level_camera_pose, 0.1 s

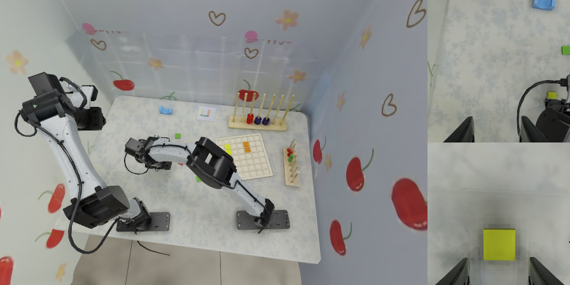R -229 885 409, -2 95 32, 100 4 -6, 43. L -384 589 422, -2 86 51, 100 1 2, 34. Camera 914, -1 87 50, 100 1 0
R443721352498595532600504494043 L404647355498586551600501502034

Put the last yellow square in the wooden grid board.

R443724354502594533600500493044 L404647355498586551600501502033
